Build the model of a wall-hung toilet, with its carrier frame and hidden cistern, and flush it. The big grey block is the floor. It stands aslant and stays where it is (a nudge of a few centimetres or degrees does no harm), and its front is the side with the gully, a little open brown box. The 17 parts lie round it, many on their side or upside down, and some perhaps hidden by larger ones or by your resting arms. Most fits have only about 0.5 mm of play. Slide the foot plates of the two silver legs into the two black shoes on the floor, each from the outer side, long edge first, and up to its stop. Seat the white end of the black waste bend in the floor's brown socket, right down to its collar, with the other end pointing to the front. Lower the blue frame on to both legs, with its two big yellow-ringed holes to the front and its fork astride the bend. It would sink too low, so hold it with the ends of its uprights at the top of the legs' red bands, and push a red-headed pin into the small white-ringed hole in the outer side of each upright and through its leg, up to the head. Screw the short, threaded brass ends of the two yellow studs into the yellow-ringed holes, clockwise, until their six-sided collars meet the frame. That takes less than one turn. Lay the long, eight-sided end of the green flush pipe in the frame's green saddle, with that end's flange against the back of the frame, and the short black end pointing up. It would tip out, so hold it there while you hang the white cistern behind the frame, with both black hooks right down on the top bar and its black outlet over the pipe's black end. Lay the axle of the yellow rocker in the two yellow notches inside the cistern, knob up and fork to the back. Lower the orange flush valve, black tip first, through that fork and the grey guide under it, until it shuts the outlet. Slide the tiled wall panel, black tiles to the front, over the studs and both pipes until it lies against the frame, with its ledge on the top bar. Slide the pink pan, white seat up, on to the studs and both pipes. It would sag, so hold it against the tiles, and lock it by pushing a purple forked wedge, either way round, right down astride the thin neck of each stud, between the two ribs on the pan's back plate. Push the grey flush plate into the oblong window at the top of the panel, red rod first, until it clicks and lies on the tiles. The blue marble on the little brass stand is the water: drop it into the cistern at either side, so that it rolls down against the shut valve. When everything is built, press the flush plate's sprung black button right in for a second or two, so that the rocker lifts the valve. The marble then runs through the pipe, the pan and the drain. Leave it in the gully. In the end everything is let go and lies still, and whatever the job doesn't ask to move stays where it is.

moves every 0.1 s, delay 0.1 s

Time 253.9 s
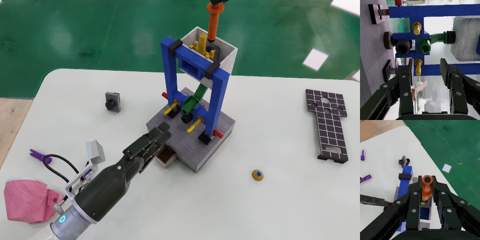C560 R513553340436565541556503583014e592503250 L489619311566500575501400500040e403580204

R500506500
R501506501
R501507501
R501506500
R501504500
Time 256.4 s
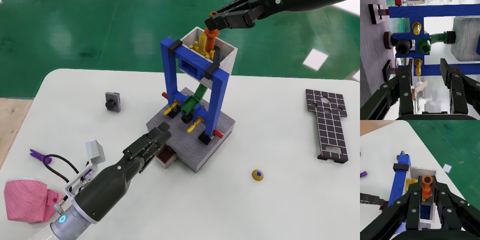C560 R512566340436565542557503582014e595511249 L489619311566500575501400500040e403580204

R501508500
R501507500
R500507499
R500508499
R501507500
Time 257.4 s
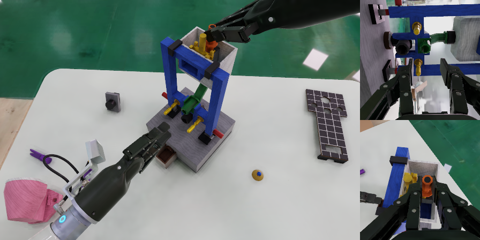C560 R512573340436565542556503582014e596515249 L489619311566500575501400500040e403580204

R500505500
R500504499
hold
hold
hold
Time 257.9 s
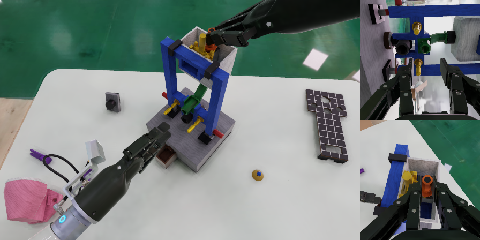C560 R512574340436565542557503582014e597516249 L489619311566500575501400500040e403579204

hold
R500500500500499500514 L499500498496502500540
R500500500500499500511 L497500495491503500540
R506491494499500501508 L492501494486504502540
R511482489 L489503492483504503523
R521476489500502500540 L487502492483505503512
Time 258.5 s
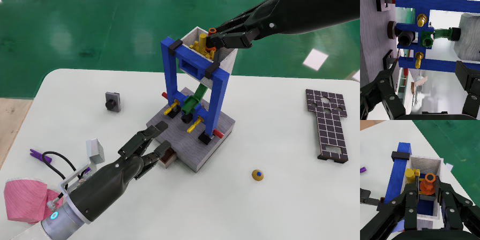C560 R514573338436565540556504583023e597515248 L490618308570511570500401515085e395572205

R526474490499504499540 L487502492484505502500
R521480494500503499540 L489499498491503503500
R523498496499505499539 L491497500493503502500
R528515495496508499527 L494499496490505500500
R535521496495509498514 L493497498490505501500
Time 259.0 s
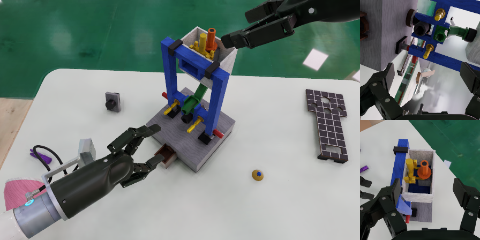C560 R524567333439567543562506579084e603511242 L487620303575528559503408540093e383557211

R522512498497506499500 L494493504496503501500
R520513498498505499500 L495494502496503501500
R524520497497507499500 L495499496491503501500
R532526496496509499500 L494496498490504502500
R521515498498505499500 L495494503495503502500
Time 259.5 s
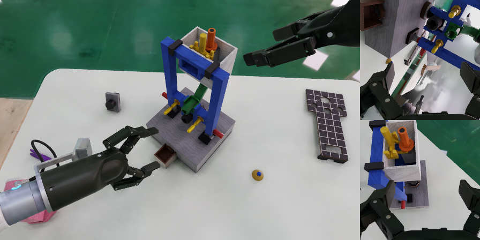C560 R536576331446571546571509570092e608513237 L485620300579538549506417556093e380546219

R521515498498505499500 L495492504496502502500
R524520497497507499500 L496497498491502502500
R531527495496509499500 L495496498490503503500
R520516497498505499500 L497492504496502502500
R520516497498505499500 L498493504496501503500
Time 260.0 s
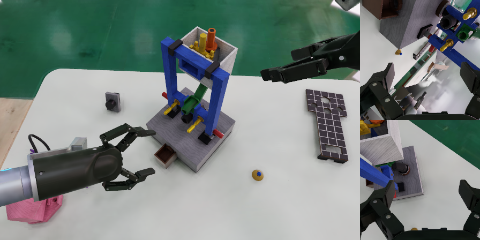C560 R547586330452574548579512560092e612516231 L483620299579547539510427568093e380535226

R524520497498507499500 L498499497490501504500
R531526495497509499500 L497495499491502505500
R520516497498505499500 L499491504497502503500
R520516498498505499500 L499493502496501503500
R524520497498507500500 L498499496490500504500
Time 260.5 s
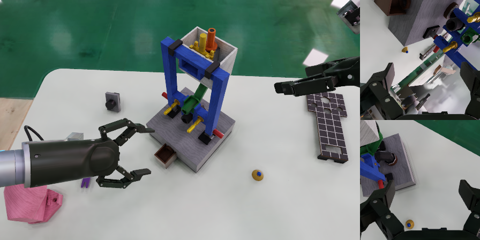C560 R556595328458576550585513551092e615518227 L482619297577557530515439578093e381526232

R531526494497509499500 L499495497490500505500
R521517496498506499500 L501493502496501503500
R520516497499505499500 L500494501496501504500
R524520497498507500500 L497499496491499505500
R531527494497509499500 L499496497491499506500
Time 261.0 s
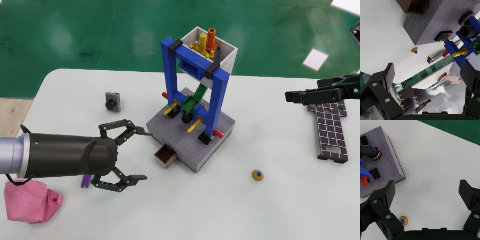C560 R567604326464578552590515540092e617521222 L480620295572566521517454587093e385516239

R520516497498506499500 L500496500496500504500
R519517497499506499500 L500496498496500505500
R524521497499508499500e503510491 L497499494492498506500
R531528493498509498500 L498496496491498507500
R520519495499505499500 L500496499495499505500
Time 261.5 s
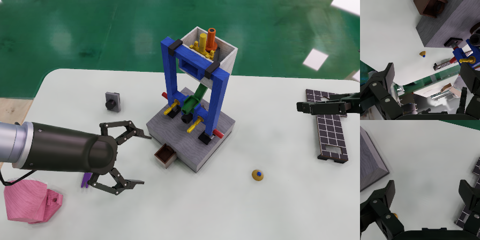C560 R578614325472580554595515527092e619524218 L479619292564575513517470594093e392506245

R518519495499505499500 L500497498496499505500
R523522497499508499500 L497499495493497506500
R529529494499508498500 L497498494492497508500
R519518496500505498500 L500497498495498505500
R519519495499506499500 L500497498495500504500
